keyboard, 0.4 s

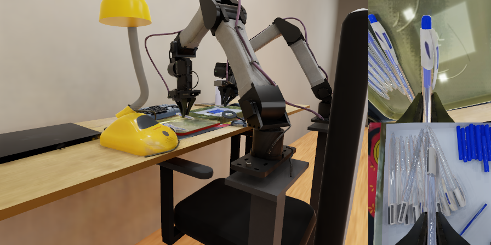R 188 135 1092, -35 84 -41, -76 1 65, 8. L 3 145 863, 1 100 -3, 88 0 47, 7. Camera 198, 0 20 98, 100 0 0

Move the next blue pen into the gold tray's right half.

R> a31 f19 s18 k1 q7 j1 x8 L> d8 r3 w21 i1 e38 x7
